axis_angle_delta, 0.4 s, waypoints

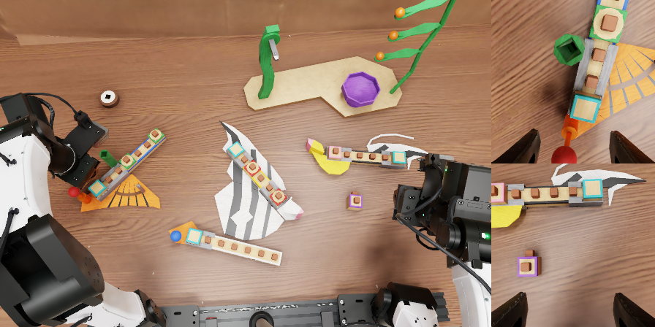R 212 -295 176, 48 -9 -87, -19 -98 0, 57. L 330 388 125, 15 0 -99, -56 -83 -8, 47. Camera 44 46 888, 34 -2 -94, -6 -100 0

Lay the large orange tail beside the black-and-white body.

right position: 0.0 0.0 0.0; rotation: 0.32 0.95 -0.08 0.1; gripper: 5.7
left position: 2.7 -1.5 1.0; rotation: -0.34 -0.48 0.81 22.1; gripper: 4.6
